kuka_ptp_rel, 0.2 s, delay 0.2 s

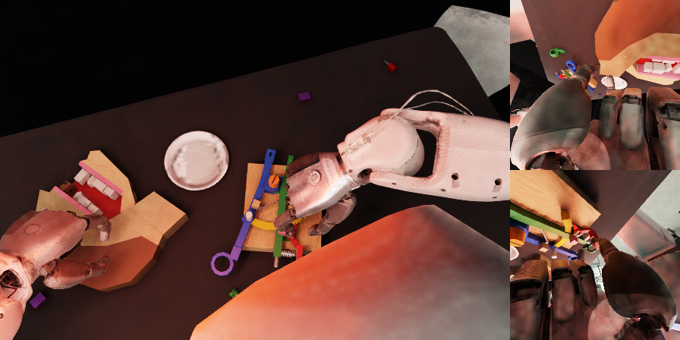R joints 58 -52 13 106 -133 10 31, 309 -74 110, -19 17 -97, -53 -85 -5, 25, tips -52 -76 196, -48 -108 196, -28 -77 96, -8 -81 89, 9 -88 81. L joints 136 -67 -72 107 -88 -8 9, 393 248 134, -6 -25 -97, 97 -24 0, 23, tips -52 76 194, -50 108 194, -29 79 95, -10 81 92, 9 87 82. Camera 186 62 801, 34 -14 -93, -37 -93 0

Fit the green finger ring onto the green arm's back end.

R: PTP_REL {A1 3.53, A2 8.55, A3 -5.93, A4 -3.79, A5 -2.07, A6 -2.63, A7 2.65}
R: GRIP(26.8)
L: GRIP(24.9)
